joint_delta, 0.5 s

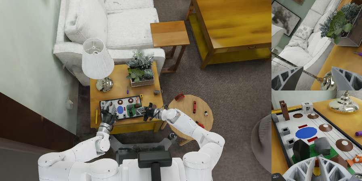R joints -60 -52 23 -76 34 -3 23, 439 11 77, 37 78 -50, 90 -43 0, 11. L joints 58 -16 3 -114 -12 8 52, 450 203 229, 95 -25 -17, -28 -51 -81, 42. Camera 17 59 1433, 40 -2 -92, -7 -100 -1

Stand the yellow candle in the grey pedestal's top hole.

R500492498514498493502489 L493465482478415556489499
